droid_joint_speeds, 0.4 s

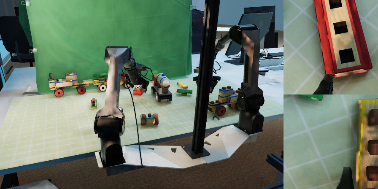R joints 0 99 -64 2 58 16, 315 -296 62, 0 0 -100, -30 -95 0, 58. L joints -26 124 -93 -20 27 38, 494 26 58, 48 -40 -78, -73 -68 -11, 78. Camera -689 424 499, 88 -31 -36, -33 -94 0

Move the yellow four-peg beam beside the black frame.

[0.00, 0.00, 0.00, 0.00, 0.00, 0.00, 0.42, 0.02, 0.11, -0.11, -0.06, -0.08, -0.15, 0.21]
